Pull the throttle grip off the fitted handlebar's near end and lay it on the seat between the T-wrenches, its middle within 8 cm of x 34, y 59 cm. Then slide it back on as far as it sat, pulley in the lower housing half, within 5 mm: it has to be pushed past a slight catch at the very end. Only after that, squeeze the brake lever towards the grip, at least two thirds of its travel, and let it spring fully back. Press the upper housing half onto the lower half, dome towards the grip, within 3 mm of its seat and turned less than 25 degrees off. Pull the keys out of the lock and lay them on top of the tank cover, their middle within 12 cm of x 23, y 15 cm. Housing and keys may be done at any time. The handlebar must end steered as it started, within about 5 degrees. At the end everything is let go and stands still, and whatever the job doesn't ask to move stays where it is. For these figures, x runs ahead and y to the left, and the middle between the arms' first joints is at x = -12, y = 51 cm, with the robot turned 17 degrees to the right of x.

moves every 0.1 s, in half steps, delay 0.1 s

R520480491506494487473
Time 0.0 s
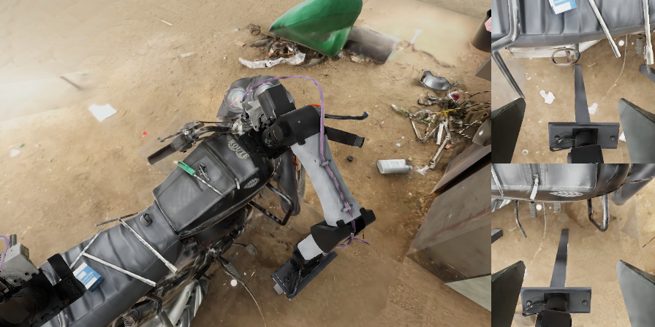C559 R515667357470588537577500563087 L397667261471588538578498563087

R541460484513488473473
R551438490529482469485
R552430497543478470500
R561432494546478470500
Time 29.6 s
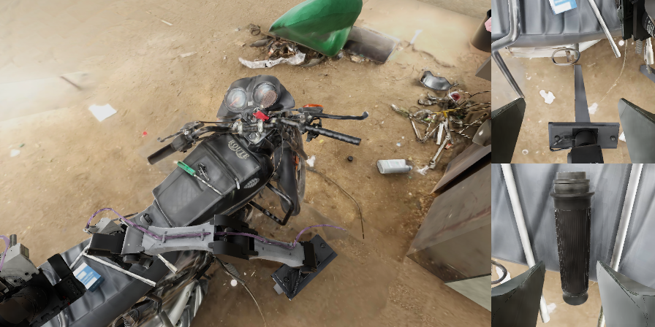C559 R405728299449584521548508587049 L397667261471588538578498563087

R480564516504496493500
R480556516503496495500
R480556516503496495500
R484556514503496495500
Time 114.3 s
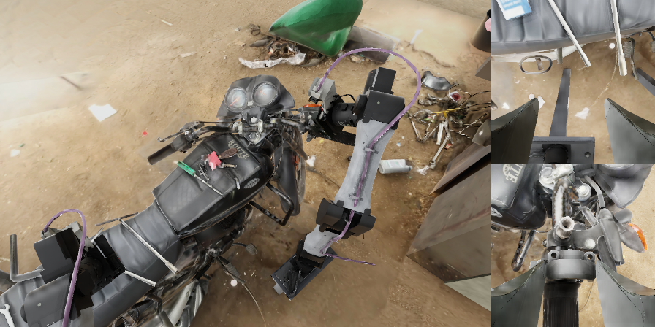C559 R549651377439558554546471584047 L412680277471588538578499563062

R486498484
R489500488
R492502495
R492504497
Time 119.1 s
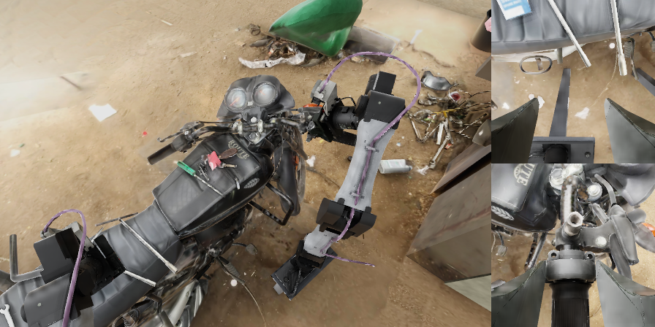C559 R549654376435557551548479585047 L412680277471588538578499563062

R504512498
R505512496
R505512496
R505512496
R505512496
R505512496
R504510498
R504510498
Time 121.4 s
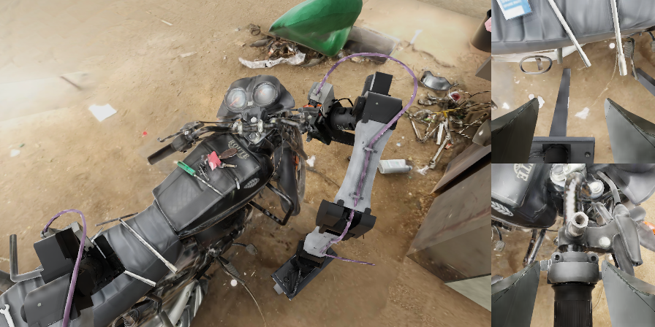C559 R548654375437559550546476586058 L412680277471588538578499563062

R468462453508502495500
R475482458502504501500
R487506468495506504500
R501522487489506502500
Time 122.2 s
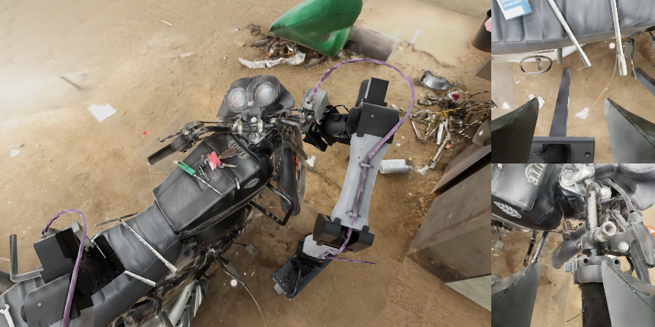C559 R544652369438559552545473585058 L412680277471588538578499563062

R533552500478514490500
R538558500474514488500
R544566502471516486500
R543562504473516487500
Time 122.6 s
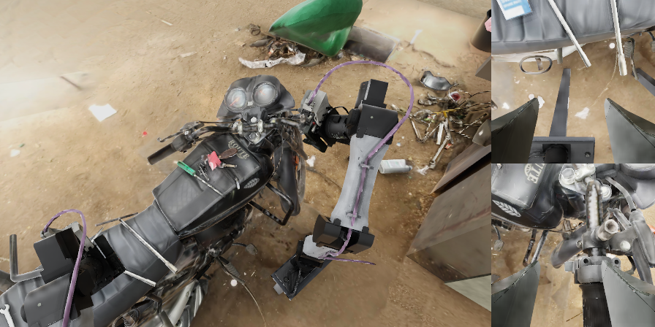C559 R544653369438559552545473585058 L412680277471588538578499563062

R543558504474516488500
R541556503474516488500
R541554503474516488500
R541554503474518488500
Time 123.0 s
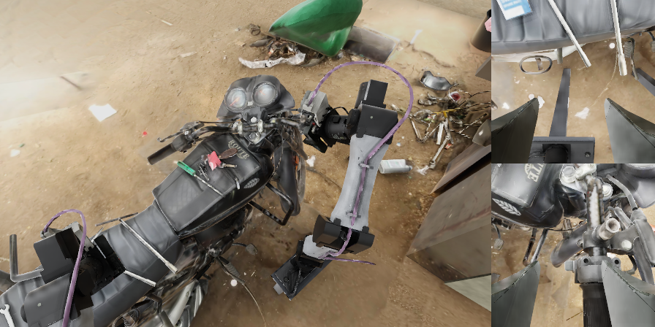C559 R544653369438559552545472585058 L412680277471588538578499563062

R541554503474518488500
R531542501478514490500
R522528500484512492500
R513516499489508495500
R505504496495506497500
R497490493499502497500
R489478491504500500500
R493472474509500494500
R492466461514500490500
R491462454518498488500
R492466461515498488500
R493476470511498490500
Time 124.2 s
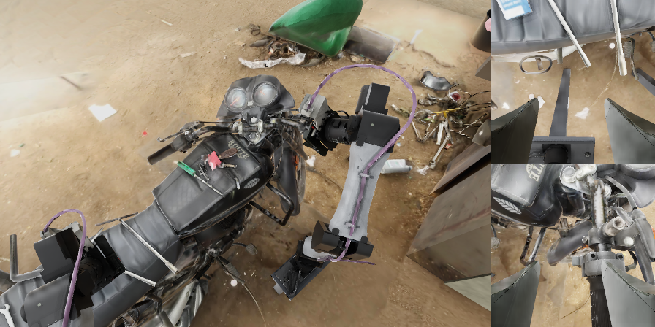C559 R543650364440559554544468584058 L412680277471588538578499563062

R498482477509498489500
R498482477509498489500
R497480475512496489500
R497480475511496490500
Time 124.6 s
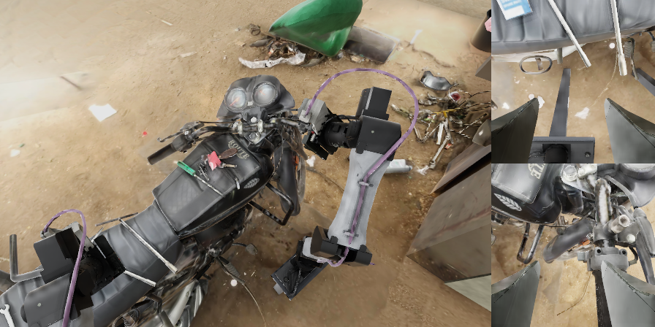C559 R543649361442559556543464583058 L412680277471588538578499563062

R497480475511496490500
R498480477511498490500
R499480483511500490500
R500484486509500494500
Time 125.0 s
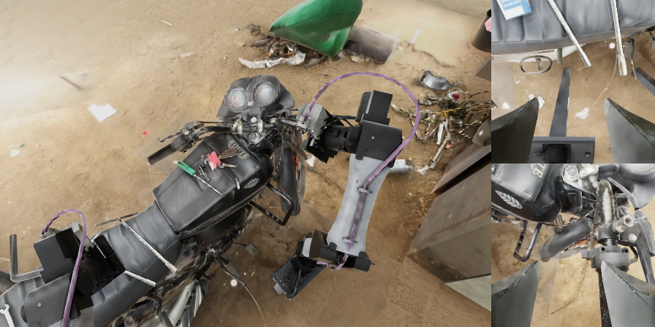C559 R542648358442559556541461583058 L412680277471588538578499563062

R501486491506500494500
R502490494505500496500
R500490496505500496500
R500490496505500496500
R502490494505500496500
R502490494505500496500
R500490496505500496500
R500490496
R502490494
R502490494
R500490496
R500490496
R502490494
R502490494
R502490494
R499490494
R499490494
R500490496
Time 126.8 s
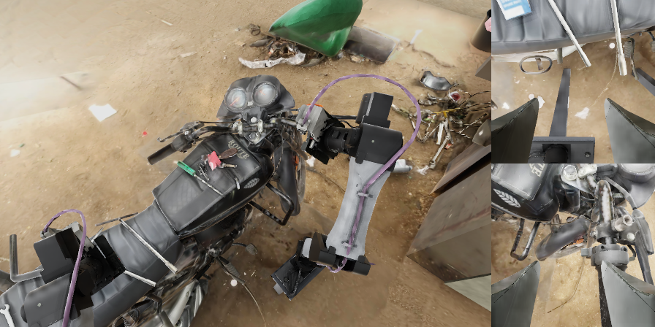C559 R542647357443559557540459582058 L412680277471588538578499563062

R500490496
R500490496
R500490496
R500490496
R500490496
R500490496
R499492497
R499496497
R501502517495500504500
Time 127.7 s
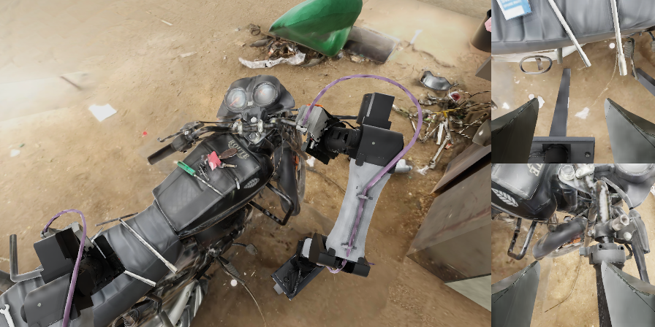C559 R542646357444559558540457581058 L412680277471588538578499563062

R503506535490502508500
R505510551484502514500
R504518560479504518500
R501520553480504520500
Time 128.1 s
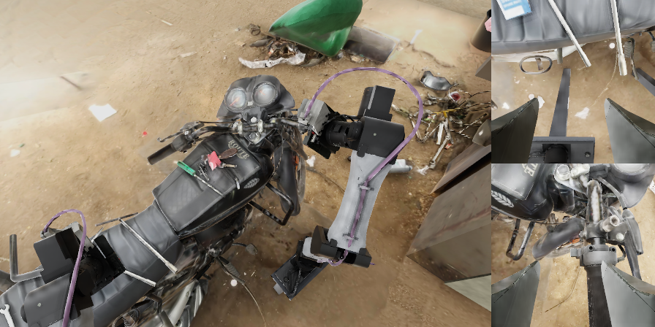C559 R544646362444560557541460582058 L412680277471588538578499563062

R500520545480504523500
R499520528483504520500
R499524516486504517500
R502526508485504512500
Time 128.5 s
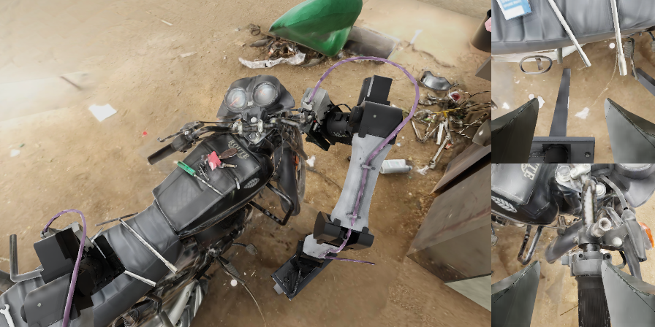C559 R545649368440560553544469584058 L412680277471588538578499563062

R510534506485506509500
R516538508483508504500
R521544509480508501500
R523546508482510498500
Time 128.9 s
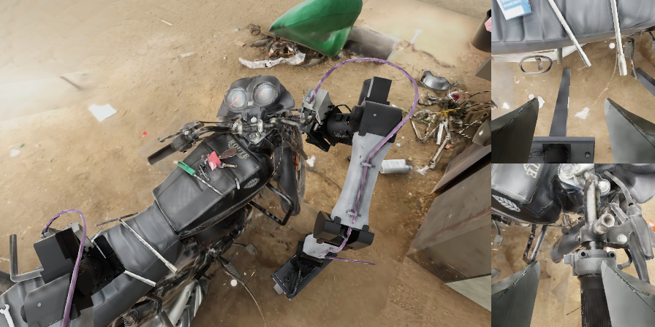C559 R545651368441561552545472585058 L412680277471588538578499563062

R528550508481510497500
R530552509479512496500
R536560511475514494500
R540566512472514492500
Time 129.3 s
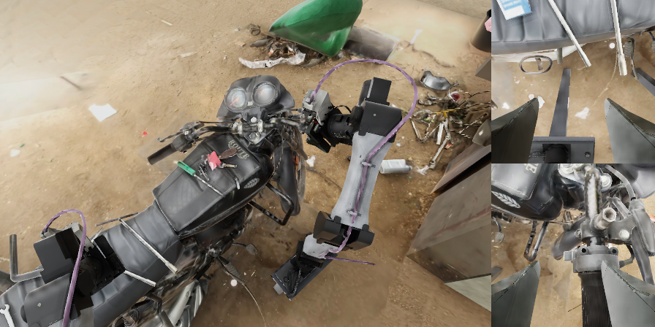C559 R546653368442563552546473585058 L412680277471588538578499563062

R547576511469516489500
R547574511469516489500
R547574511470516491500
R547574511470516491500
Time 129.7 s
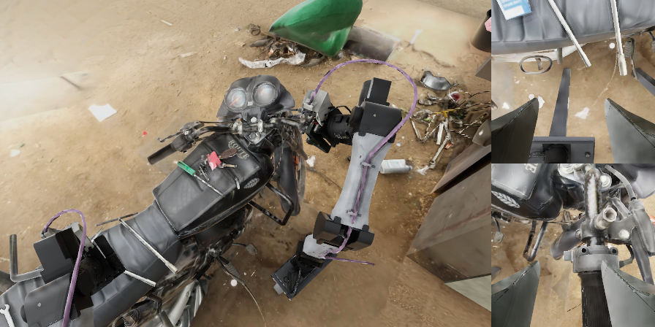C559 R546653368442563552546473585058 L412680277471588538578499563062

R547572511470516491500
R546572513469518489500
R546572513468518491500
R536558511474514493500
R525542509481510497500
R513528509487508499500
R503512507492504502500
R492498505497500505500
R485484505505498508500
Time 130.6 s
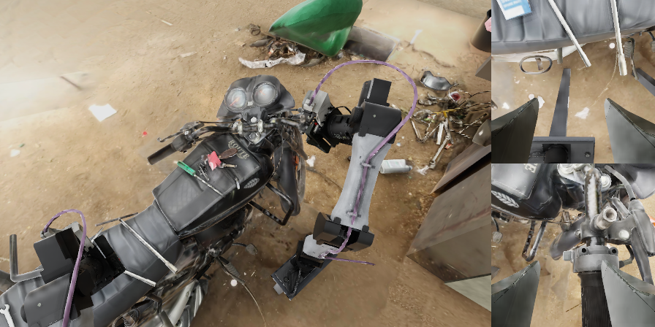C559 R546653368442562552545472585058 L412680277471588538578499563062

R484474485511496502500
R481466464516494498500
R480464457518494495500
R483468460516494494500
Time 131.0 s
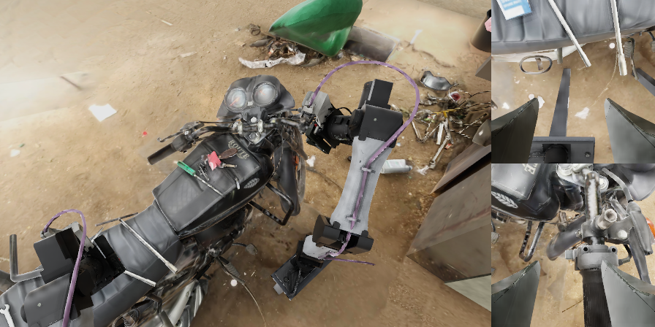C559 R545649365442561554545468583058 L412680277471588538578499563062

R488482474510494495500
R494492484505496496500
R496496488505496496500
R495494485505496496500
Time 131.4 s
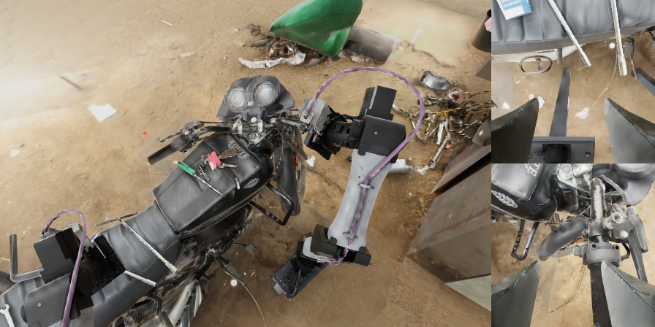C559 R544646360443559557542461582058 L412680277471588538578499563062

R496494483505496496500
R498494484505498496500
R500496493
hold
